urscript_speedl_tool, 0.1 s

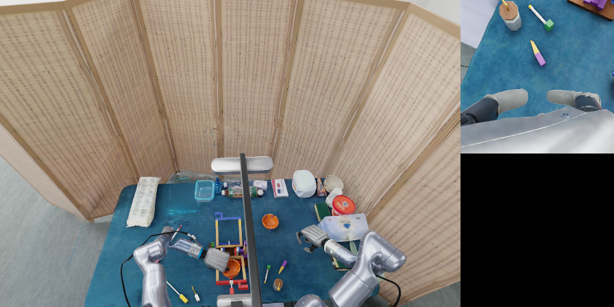R 342 1074 443, -38 90 -20, -46 0 89, 22, tips -11 100 116, -23 127 134, -28 81 85, -45 83 78, -63 85 73. L -32 1180 393, 19 98 8, 88 -14 -45, 4, tips -7 96 110, 14 109 141, 16 84 79, 34 90 74, 51 88 66. Camera 1247, 0 72 69, 100 0 0

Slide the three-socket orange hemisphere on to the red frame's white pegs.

speedl(in_tool([0.000, 0.000, 0.000, 0.00, 0.00, 0.00]), a=5) # right
rq_move(188) # right
set_thumb([0.000, 0.000, 0.000]) # right
set_index([0.000, 0.000, 0.000]) # right
set_middle([0.000, 0.000, 0.000]) # right
set_ring([0.000, 0.000, 0.000]) # right
set_little([0.000, 0.000, 0.000]) # right
speedl(in_tool([0.012, -0.007, 0.007, 0.00, 0.00, 0.00]), a=5) # left
rq_move(255) # left
set_thumb([0.000, 0.000, 0.000]) # left
set_index([0.000, 0.000, 0.000]) # left
set_middle([0.000, 0.000, 0.000]) # left
set_ring([0.000, 0.000, 0.000]) # left
set_little([0.000, 0.000, 0.000]) # left
